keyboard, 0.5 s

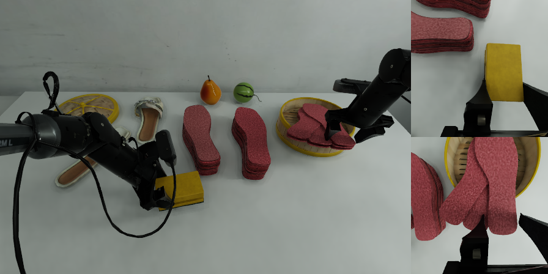R 354 408 459, -3 97 23, 100 5 -9, 71. L -83 455 321, 47 87 11, 27 -2 -96, 60. Camera 512, 1 67 74, 100 -1 0

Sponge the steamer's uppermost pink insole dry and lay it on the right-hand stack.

R> f1 x1 L> x11
